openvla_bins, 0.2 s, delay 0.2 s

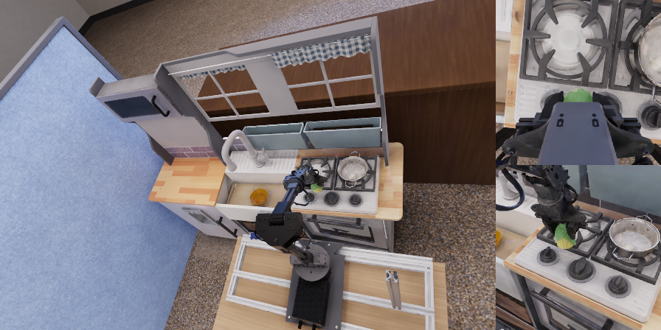R 229 62 1020, 44 21 87, 90 -10 -43, 32. Camera 966, -41 -52 -75

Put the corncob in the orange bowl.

100 127 145 116 111 106 124
